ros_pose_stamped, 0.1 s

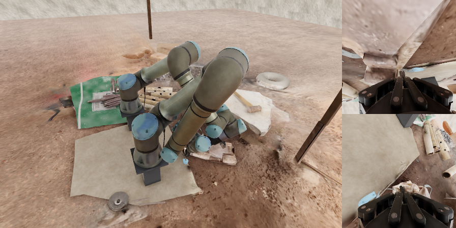R 270 -141 -124, 8 64 -76, 63 56 54, 0. L 324 -164 -122, -67 32 -67, -47 -88 5, 0. Camera -105 -828 732, 29 74 -60, 93 -36 0
right_pose: {position: {x: 0.2703, y: -0.1411, z: -0.1239}, orientation: {x: -0.328, y: -0.880, z: -0.336, w: 0.077}}
right_gripper: {position: 0.0000}
left_pose: {position: {x: 0.3242, y: -0.1644, z: -0.1223}, orientation: {x: -0.884, y: 0.229, z: 0.401, w: 0.078}}
left_gripper: {position: 0.0003}

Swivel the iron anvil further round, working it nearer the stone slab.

right_pose: {position: {x: 0.2693, y: -0.1422, z: -0.1236}, orientation: {x: -0.328, y: -0.880, z: -0.336, w: 0.077}}
left_pose: {position: {x: 0.3225, y: -0.1648, z: -0.1243}, orientation: {x: -0.883, y: 0.229, z: 0.402, w: 0.080}}
left_gripper: {position: 0.0002}
